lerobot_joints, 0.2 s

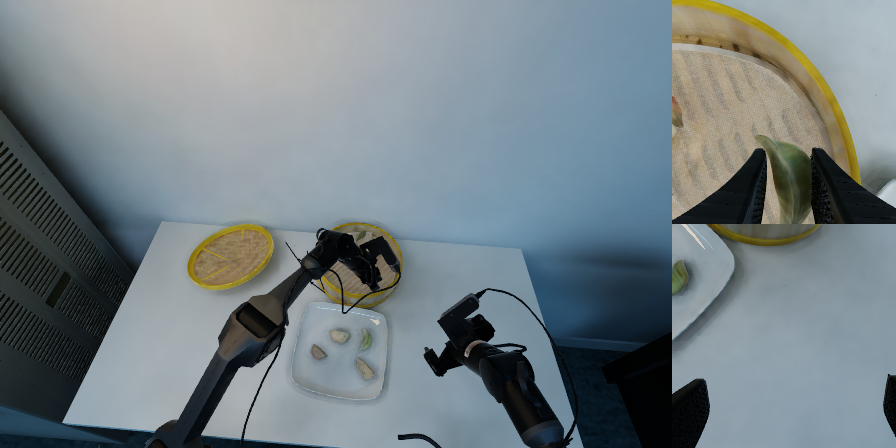R joints 12 56 -39 -3 43 -25, 245 -244 182, 55 10 -83, 54 -80 27, 98. L joints -33 141 -132 -25 59 41, 450 -100 93, 18 -51 -84, -92 -39 4, 23. Camera -56 12 934, 63 0 -78, 5 -100 3
{"right_j1.pos": 12.2, "right_j2.pos": 55.8, "right_j3.pos": -39.3, "right_j4.pos": -2.8, "right_j5.pos": 43.0, "right_j6.pos": -24.6, "right_grip.pos": 99, "left_j1.pos": -32.9, "left_j2.pos": 140.9, "left_j3.pos": -131.6, "left_j4.pos": -25.0, "left_j5.pos": 59.1, "left_j6.pos": 40.9, "left_grip.pos": 23}

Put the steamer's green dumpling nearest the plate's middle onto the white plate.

{"right_j1.pos": 12.2, "right_j2.pos": 55.8, "right_j3.pos": -39.3, "right_j4.pos": -2.8, "right_j5.pos": 43.0, "right_j6.pos": -24.6, "right_grip.pos": 100, "left_j1.pos": -33.1, "left_j2.pos": 139.5, "left_j3.pos": -132.0, "left_j4.pos": -25.6, "left_j5.pos": 60.4, "left_j6.pos": 40.6, "left_grip.pos": 20}
